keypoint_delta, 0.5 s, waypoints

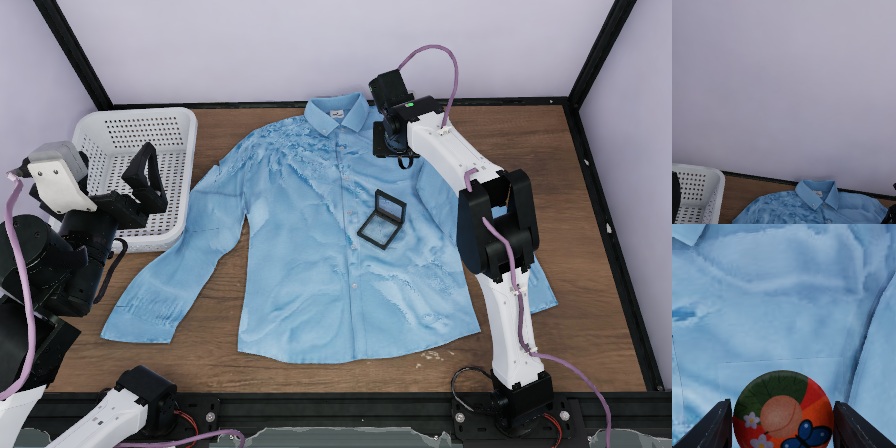R 106 835 709, 5 86 51, 100 -2 -5, 42. L -287 495 409, 9 -5 100, 96 -25 -9, 96. Camera 949, -2 85 53, 100 2 0

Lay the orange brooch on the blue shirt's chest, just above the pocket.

R505553546490496500481498509 L500500500
